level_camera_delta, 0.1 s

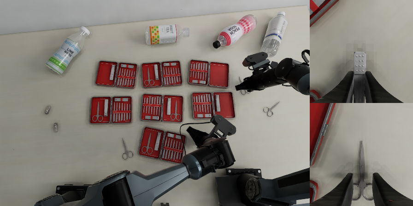R 365 678 243, -6 98 17, 96 1 29, 24. L 178 671 19, 11 98 15, 77 1 -64, 13. Camera 702, -1 97 24, 100 1 0

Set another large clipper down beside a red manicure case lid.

R498511508502501500499 L499515500500499500487
